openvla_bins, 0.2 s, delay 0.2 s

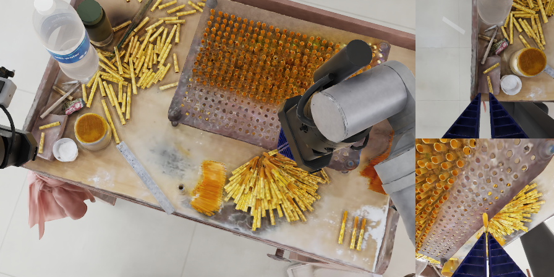R 131 17 909, -17 20 96, 35 93 -13, 5. L -328 -2 920, 10 -16 98, 97 25 -6, 15. Camera 996, 0 -21 -98

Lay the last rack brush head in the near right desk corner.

150 156 124 129 122 74 0 128 128 128 128 128 128 35
